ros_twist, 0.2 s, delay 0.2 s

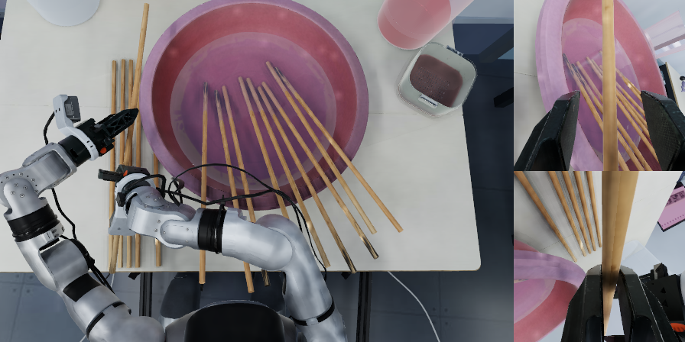R 300 200 196, 54 42 -73, 2 86 51, 9. L 400 198 214, 71 -61 -36, -15 -63 77, 46. Camera 155 4 859, 21 -7 -97, -1 -100 7

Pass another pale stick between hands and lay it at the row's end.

right_twist: {linear: {x: -0.003, y: 0.002, z: -0.003}, angular: {x: 0.00, y: 0.00, z: 0.00}}
right_gripper: {position: 0.000}
left_twist: {linear: {x: 0.007, y: -0.004, z: -0.003}, angular: {x: 0.04, y: -0.03, z: -0.01}}
left_gripper: {position: 0.001}
